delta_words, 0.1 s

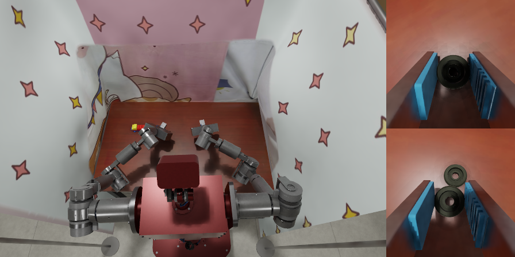R 29 1215 653, -9 87 48, 98 -1 20, 27. L -192 1238 652, 24 86 45, 88 1 -48, 27. Camera 1257, -2 88 48, 100 2 0

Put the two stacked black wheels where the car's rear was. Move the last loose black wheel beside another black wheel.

R right 3 up 3 away 3 tipaway 0 close 12 L tipaway 0 close 8
